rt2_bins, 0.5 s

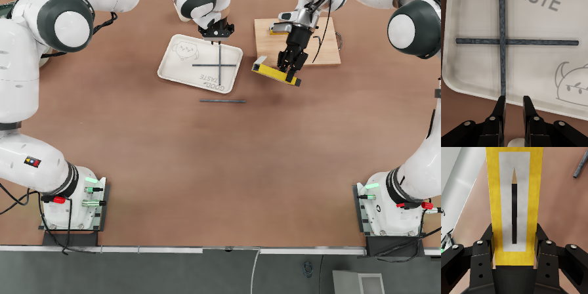R 384 -186 112, -83 29 -48, 56 44 -70, 45. L 570 63 84, 12 4 -99, -3 100 4, 22. Camera -222 21 1028, 35 2 -94, 2 -100 -1

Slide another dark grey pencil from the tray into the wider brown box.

0 128 128 128 128 128 128 239 130 128 109 127 128 126 191
